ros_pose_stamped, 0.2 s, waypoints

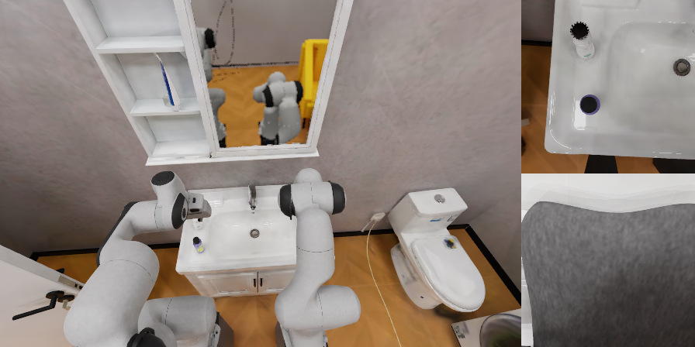R 591 -346 -19, 11 -16 -98, 8 -98 17, 78. L 339 224 318, 3 -2 -100, 4 -100 2, 77. Camera -122 -40 1116, 65 -4 -76, -7 -100 0
right_pose: {position: {x: 0.5907, y: -0.3460, z: -0.0188}, orientation: {x: 0.994, y: 0.045, z: 0.050, w: 0.081}}
right_gripper: {position: 0.0780}
left_pose: {position: {x: 0.3389, y: 0.2236, z: 0.3178}, orientation: {x: 1.000, y: 0.018, z: 0.017, w: 0.012}}
left_gripper: {position: 0.0774}

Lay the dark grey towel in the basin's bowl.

right_pose: {position: {x: 0.5927, y: -0.3474, z: -0.0267}, orientation: {x: 0.994, y: 0.045, z: 0.052, w: 0.082}}
left_gripper: {position: 0.0780}
